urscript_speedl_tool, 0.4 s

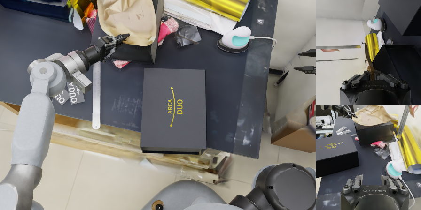R 421 821 398, -71 64 30, 39 0 92, 47. L -99 875 511, 71 31 63, -23 95 -20, 12. Camera 1091, 0 95 30, 100 0 0

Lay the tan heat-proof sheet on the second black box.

speedl(in_tool([0.000, 0.000, 0.000, 0.00, 0.00, 0.00]), a=5) # right
rq_move(139) # right
speedl(in_tool([-0.001, 0.027, 0.010, 0.00, 0.00, 0.00]), a=5) # left
rq_move(255) # left
